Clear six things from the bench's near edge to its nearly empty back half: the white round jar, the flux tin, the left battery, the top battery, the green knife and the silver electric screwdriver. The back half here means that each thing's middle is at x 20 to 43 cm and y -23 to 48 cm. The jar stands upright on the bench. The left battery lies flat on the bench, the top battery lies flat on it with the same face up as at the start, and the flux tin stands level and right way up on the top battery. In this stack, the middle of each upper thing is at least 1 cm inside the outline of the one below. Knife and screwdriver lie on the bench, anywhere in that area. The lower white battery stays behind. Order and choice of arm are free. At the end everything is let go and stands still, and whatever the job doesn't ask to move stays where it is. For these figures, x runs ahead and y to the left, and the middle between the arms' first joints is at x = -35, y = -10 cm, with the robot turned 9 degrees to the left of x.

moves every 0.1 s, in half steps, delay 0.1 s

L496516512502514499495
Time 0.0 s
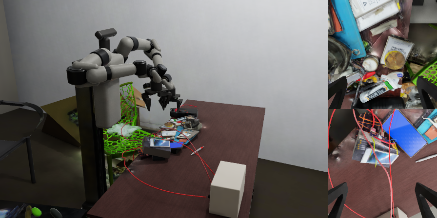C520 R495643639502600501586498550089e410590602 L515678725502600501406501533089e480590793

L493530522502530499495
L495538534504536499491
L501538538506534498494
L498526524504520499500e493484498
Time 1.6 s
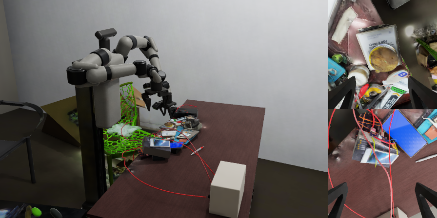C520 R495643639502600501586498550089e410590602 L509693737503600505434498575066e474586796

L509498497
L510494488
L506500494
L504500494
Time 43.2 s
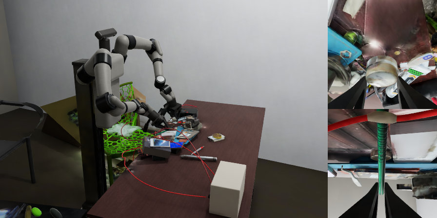C520 R511693690574567494509499600008e437627616 L522693734522595521432499574039e484589786

R498500494
R500500494
R500498494
R500498494
R501498496
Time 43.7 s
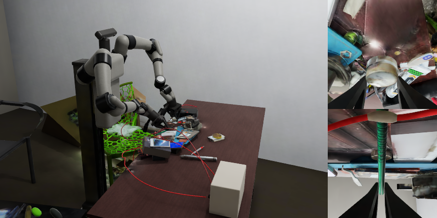C520 R511693690574567493510500600008e437627616 L522693733522595521432499574039e484589786

hold
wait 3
R518488491499512498492 L509482501500508500490
R536476483499522498492 L520462501500516500490
R551464483502530499492 L534444500499520498490
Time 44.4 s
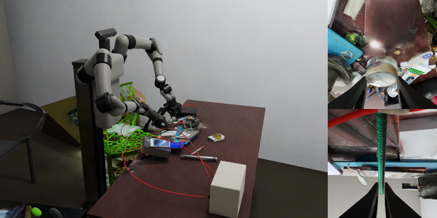C520 R514691686574566485518501598008e438627617 L523690733522596520437498578039e483587787

R552462485503532501492 L542440498501522496490
R548468479503532501492 L544446486501518496490
R544474469503534501492 L545454477501516497490
R535482455505522507492 L547470466501508497490
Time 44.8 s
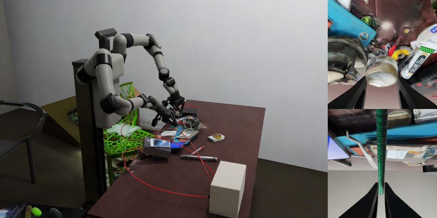C520 R523683681569566470539500592008e442628619 L529680730525595516447500585039e481582788

R528488449507510512492 L541482455
R522494437507504512492 L535496445
R519496434506504511492 L535502445
R512500432506502511492 L533506443
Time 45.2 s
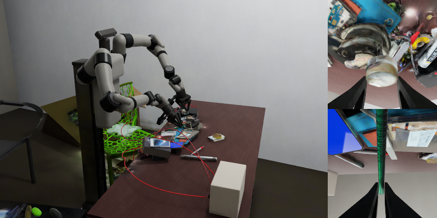C520 R529681670561572467548500588008e442625617 L538676721527595516450500586039e486583782

R512500432506502511492e486458478 L533506443
R513498429506504511492e488458479 L536504442
R515496431506504511492 L535506443
R518498432506504511492 L532506442
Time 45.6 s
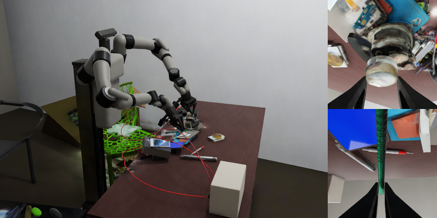C520 R531681657554578469551500586008e439618612 L545676709527595516450500586039e493588774

R518504432509504512492 L532504442
R520506433509506512492 L532504442
R521506435508506510492 L532506442
R523508441510506509492 L531506440
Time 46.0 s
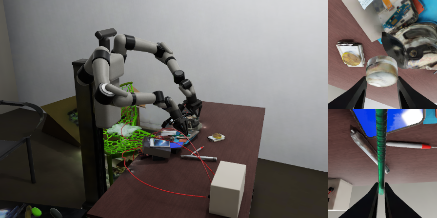C520 R534682642545584470555501584008e438614611 L552676698527595516449500586039e498592764

R526508442510506509492 L534504441
R529508440510506509492 L534504441
R532506452512504509492 L534506441
R532508452512504509492 L532516442
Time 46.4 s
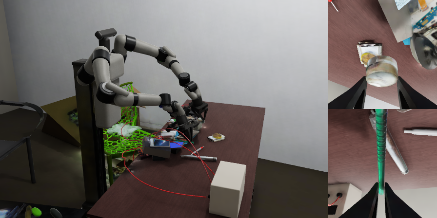C520 R538684627537589471559501580008e440613611 L559676686527595516449500586039e501597753

R532510452512506509492 L530524442
R530514455512506509492 L525542451
R530518459512506510492 L521552458
R530532466508502505492 L514562467
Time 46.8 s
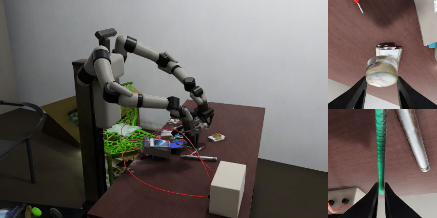C520 R544688613526593475565502576008e447614615 L566682675527595517449499586039e502604739

R530540472 L512566474
R522550490506496498492 L510564480
R513550500506498500492 L505556485
R506546506506498500492 L502544489
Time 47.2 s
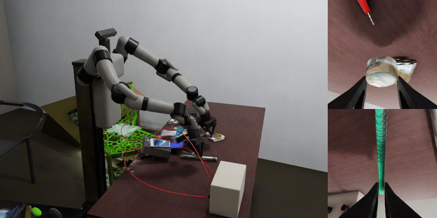C520 R548695605527593475565502576008e454616620 L568693672527595517449500586039e501610731

R508524510 L502524493
R506520511 L503520497
R506522511 L504522499
R504524511 L503524501
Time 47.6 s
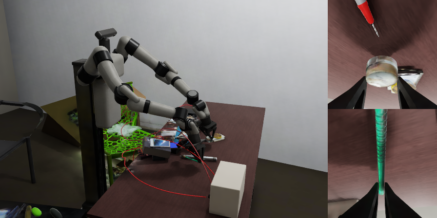C520 R549700604527593475565501576008e457619624 L569698670527595516449500586039e500613727

R502524512 L500524500
R502518512 L502518499
R503512514 L502512499
R502510512 L500512500
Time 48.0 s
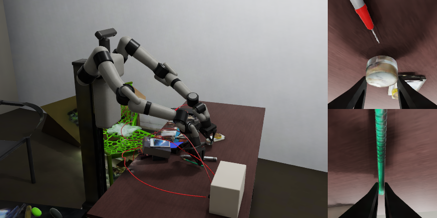C520 R549703604527593476565501576008e458620625 L568701670527595516449500586039e500615725

R503512509 L503512503
R502514510 L501516504
R500516513 L501516504
R502512512504498501514 L501512502500502500515
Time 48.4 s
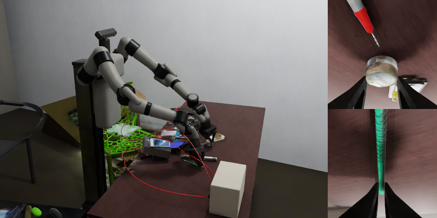C520 R549705604527593476565501576008e459621626 L568703670527595516449500586039e499616724

R502506512504498501513 L503506501500502500515
R505502513504498499511 L503504501500500500513
R504500511 L503504503
R504500511 L501504504
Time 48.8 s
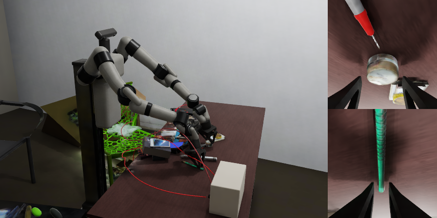C520 R549706604526593476565501576019e460621627 L568703670526595516449500586052e499616724

R503500509 L501504504
R501502508 L501504504
R500502506 L501504504
R501502504 L501504502
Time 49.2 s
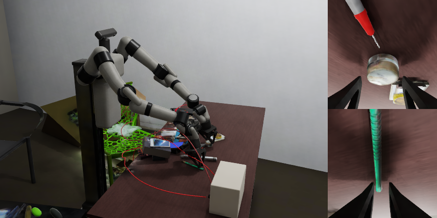C520 R549706606527594477564500577019e460621627 L569703670527595516449500586052e499616723

hold
hold
hold
hold
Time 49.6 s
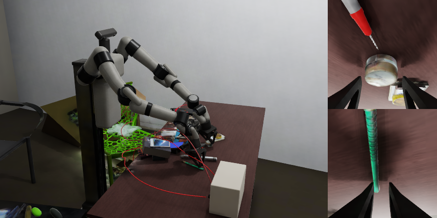C520 R549706606527594478564500577019e460621627 L569704670527595516449500586052e499616723

hold
hold
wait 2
R498480501 L501476502
R498462501 L499452503
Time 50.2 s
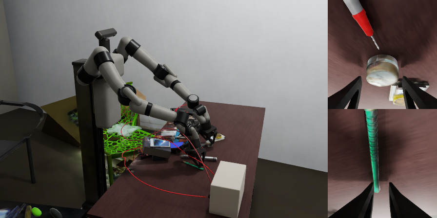C520 R549706607527594479564498577019e459620626 L568703670526595516450499587052e500615725

R497440499 L498424507
R498422494 L503412520
R501424502 L498420529
R498434507 L493430532
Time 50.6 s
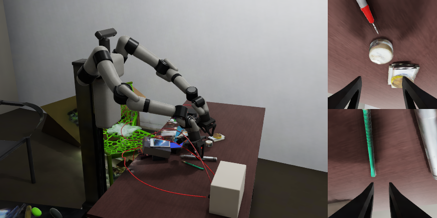C520 R549695610527594480564498577019e455617622 L566690670526595515451500587052e502610732

R496442512 L491444529
R496444512 L494450524
R498456505 L495472515
R497472499 L498490507
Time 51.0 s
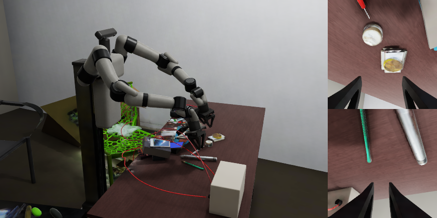C520 R549685614528594479564498577019e452613618 L565679674527595515451500587052e503603739

R494486496 L496502506
R495488498 L496502506
R496488499 L495502504
R497484499 L495502504
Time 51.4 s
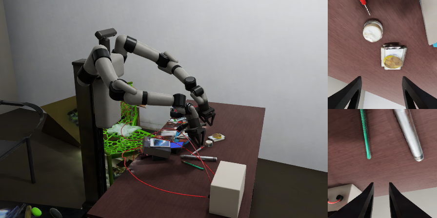C520 R549682614528594479564498577019e452611618 L565678674527595515450500587052e503602740

R497486499 L497502503
R499490496
R496494495
R496496495
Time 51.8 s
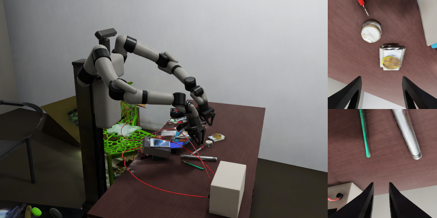C520 R549681615528594479564498577019e451611617 L565678675527595516450500586052e503602740

R496496495
R498496494
R499496496
R499496498
hold
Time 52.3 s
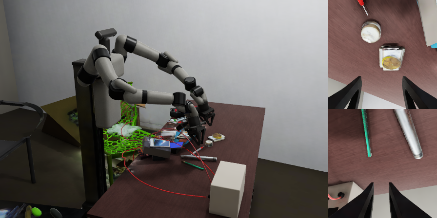C520 R548680614527594478564499577019e451611617 L565678675527595516450500586052e503602740

hold
hold
hold
hold
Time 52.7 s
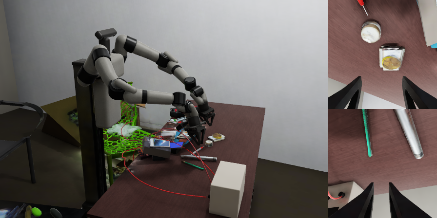C520 R548680614527594478564499577019e451610617 L565678675527595516450500586052e503602740

hold
hold
hold
hold
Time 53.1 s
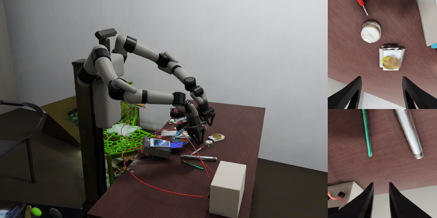C520 R548680614527594478564499577019e451610617 L565678675527595516450500586052e503602740

hold
hold
hold
hold
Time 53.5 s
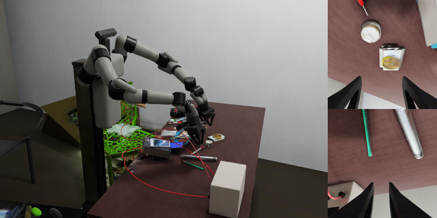C520 R548680614527594478564499577019e451610617 L565678675527595516450500586052e503602740

done
